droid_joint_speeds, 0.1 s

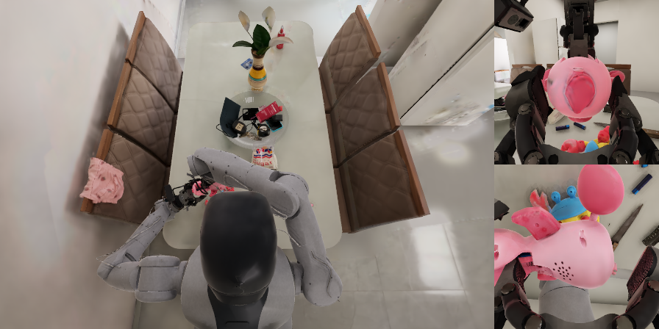R joints 44 -109 -36 -67 66 44 66, 372 106 229, 3 -7 -100, 33 -94 7, 120. L joints 81 -39 -56 -89 70 -40 69, 347 180 225, 31 -80 51, -93 -36 0, 67. Camera 44 -36 1237, 38 1 -93, 0 -100 -1

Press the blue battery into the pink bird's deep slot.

[0.17, 0.03, 0.02, 0.02, -0.01, -0.04, 0.17, 0.00, 0.00, 0.00, 0.00, 0.00, 0.00, 0.00, 0.00, 0.78]
